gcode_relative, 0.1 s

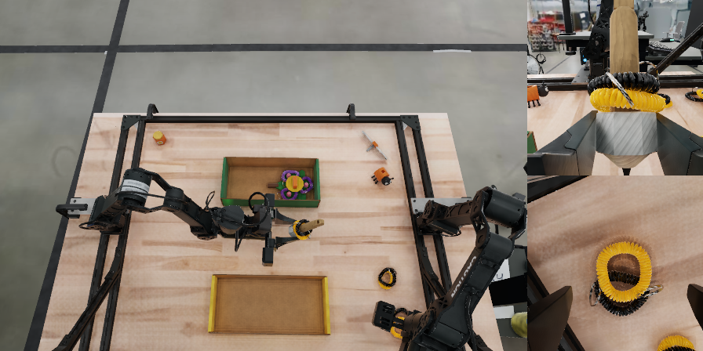R -279 -340 56, 1 -4 -100, 35 94 -3, 80. L -46 -69 120, -3 -100 -4, -100 3 0, 36. Camera -301 6 1047, 41 1 -91, 0 -100 -1

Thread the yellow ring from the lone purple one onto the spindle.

T1 G91 G1 X-1.3 Y0.3 Z-6.3 A-0.8 B0.0 C2.0 S79.7
T2 G91 G1 X0.0 Y0.0 Z0.0 A0.0 B0.0 C0.0 S0.0
